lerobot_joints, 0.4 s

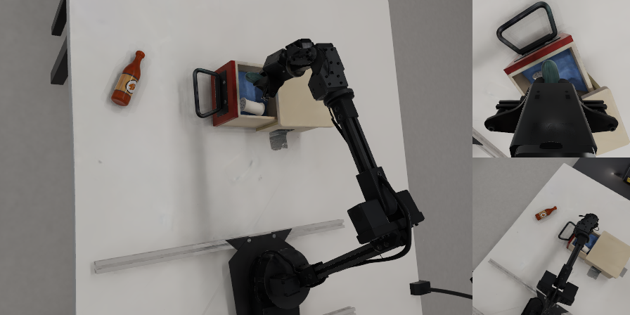R joints 9 19 -7 -1 75 -54, 375 53 140, 3 -1 -100, 89 -46 3, 19. Camera 148 501 766, 11 -51 -85, -6 -86 51
{"j1.pos": 8.5, "j2.pos": 18.8, "j3.pos": -6.7, "j4.pos": -1.1, "j5.pos": 74.7, "j6.pos": -54.1, "grip.pos": 34}

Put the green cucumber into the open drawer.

{"j1.pos": 5.5, "j2.pos": 22.9, "j3.pos": -4.0, "j4.pos": -0.7, "j5.pos": 68.4, "j6.pos": -59.6, "grip.pos": 13}
